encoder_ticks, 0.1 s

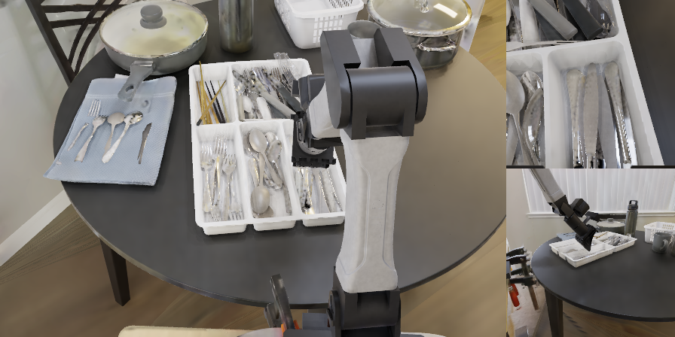R joints 8 113 50 14 3 7, 414 54 52, 66 4 -75, 1 -100 -4, 15. Camera -354 125 819, 70 3 -71, 5 -100 0
2139,3329,2619,2207,2086,2129,15

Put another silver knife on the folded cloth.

2139,3364,2641,2211,2085,2130,15
